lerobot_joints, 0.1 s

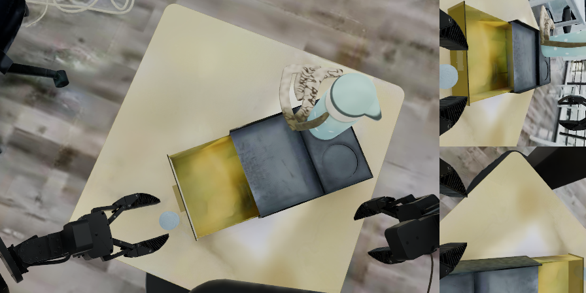R joints 40 -63 2 -127 19 3 62, 150 -238 144, -16 40 -90, 93 37 0, 62. L joints 18 66 -47 -93 17 -32 -17, 167 167 108, 26 -83 -49, -96 -29 0, 63. Camera 162 45 967, 18 0 -98, 3 -100 0
{"right_j1.pos": 40.3, "right_j2.pos": -63.5, "right_j3.pos": 2.3, "right_j4.pos": -127.0, "right_j5.pos": 19.3, "right_j6.pos": 2.8, "right_j7.pos": 62.2, "right_grip.pos": 59, "left_j1.pos": 17.8, "left_j2.pos": 65.8, "left_j3.pos": -47.0, "left_j4.pos": -93.0, "left_j5.pos": 17.1, "left_j6.pos": -31.8, "left_j7.pos": -17.5, "left_grip.pos": 60}

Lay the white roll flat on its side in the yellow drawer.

{"right_j1.pos": 40.3, "right_j2.pos": -63.5, "right_j3.pos": 2.3, "right_j4.pos": -127.0, "right_j5.pos": 19.3, "right_j6.pos": 2.8, "right_j7.pos": 62.2, "right_grip.pos": 58, "left_j1.pos": 18.2, "left_j2.pos": 64.7, "left_j3.pos": -47.1, "left_j4.pos": -88.4, "left_j5.pos": 16.1, "left_j6.pos": -35.1, "left_j7.pos": -18.0, "left_grip.pos": 59}
